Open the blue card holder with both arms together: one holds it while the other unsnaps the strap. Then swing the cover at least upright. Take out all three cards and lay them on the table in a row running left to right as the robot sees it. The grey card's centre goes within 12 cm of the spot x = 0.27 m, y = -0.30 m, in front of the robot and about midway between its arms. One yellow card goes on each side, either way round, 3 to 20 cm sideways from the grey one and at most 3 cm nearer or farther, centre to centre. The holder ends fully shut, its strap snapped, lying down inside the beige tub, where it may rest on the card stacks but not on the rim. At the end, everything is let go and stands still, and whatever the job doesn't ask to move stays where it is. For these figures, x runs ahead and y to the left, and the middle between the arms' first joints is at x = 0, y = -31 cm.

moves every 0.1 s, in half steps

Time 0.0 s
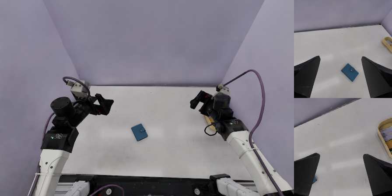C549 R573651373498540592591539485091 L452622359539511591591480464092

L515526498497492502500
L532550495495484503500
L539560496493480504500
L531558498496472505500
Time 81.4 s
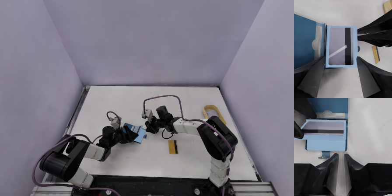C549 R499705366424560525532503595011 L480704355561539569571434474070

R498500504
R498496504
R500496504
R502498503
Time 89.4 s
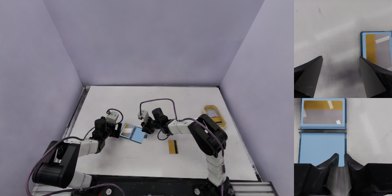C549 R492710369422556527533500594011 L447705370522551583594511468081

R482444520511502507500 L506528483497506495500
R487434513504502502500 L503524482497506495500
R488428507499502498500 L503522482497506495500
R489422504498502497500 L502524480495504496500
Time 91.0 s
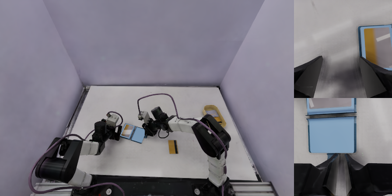C549 R498711362430570517534511593011 L448709368526552582593508465081

R466394548530502524500
R467402547530502524500
R467420543526502520500
R473444537521502516500
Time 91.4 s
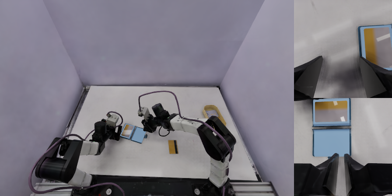C549 R495702365426564522534506594011 L448709368526552582593508465081

R480470526513502511500
R492492514508502505500
R497500506
R501506502
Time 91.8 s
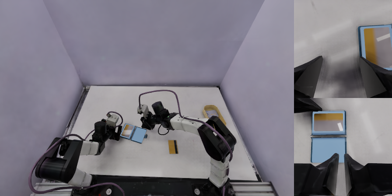C549 R493697368423558526534502594011 L448709368526552582593508465081

R503508501
R504510500
R503510498
R503510498
R502510496
R502510496
R502510496
R502508496
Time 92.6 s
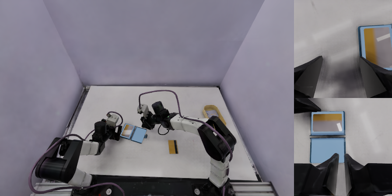C549 R493697369423558527534501594011 L448709368526552582593508465081

R491514493495496496510
R480518489492494495510
R462518490495494496527
R446516490495494496521
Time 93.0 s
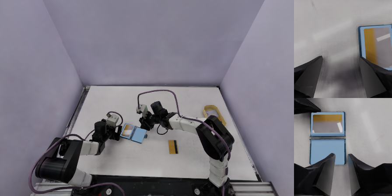C549 R490698369423559526533502594032 L448709368526552582593508465081

R441514486495496496525
R442510485496498498512
R450512486496500498518
R452516486496500498511
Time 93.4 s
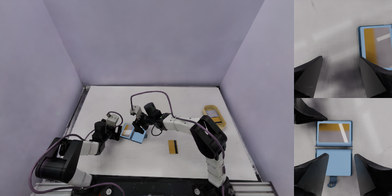C549 R483699367423559524532502595053 L448709368526552582593508465081

R451520487496500498518
R452522486496500498511
R462518490499500498508
R468518493499500498511
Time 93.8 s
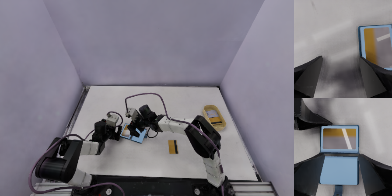C549 R477702365424561523531503595071 L448709368526552582593508465081

R473514497500502500511
R472512500501502502508
R471512498
R473512497502498503511
